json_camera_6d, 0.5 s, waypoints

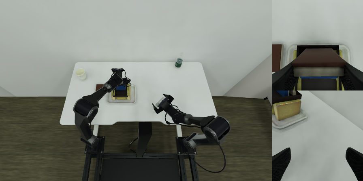R 162 69 1010, -40 -42 82, 74 -67 1, 99. L -117 -66 1050, 0 -2 100, 100 -1 0, 65. Camera 1033, 1 -50 -87
{"right": {"position": [0.162, 0.069, 1.010], "rotation": [-0.543, -0.610, -0.577, 0.741, -0.672, 0.013], "gripper": 0.099}, "left": {"position": [-0.117, -0.066, 1.050], "rotation": [-0.008, -1.000, -0.022, 1.000, -0.008, 0.000], "gripper": 0.065}}

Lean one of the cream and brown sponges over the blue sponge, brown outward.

{"right": {"position": [0.163, 0.069, 1.010], "rotation": [-0.544, -0.610, -0.576, 0.741, -0.672, 0.012], "gripper": 0.100}, "left": {"position": [-0.118, -0.063, 1.055], "rotation": [-0.013, -1.000, -0.003, 1.000, -0.013, -0.005], "gripper": 0.024}}
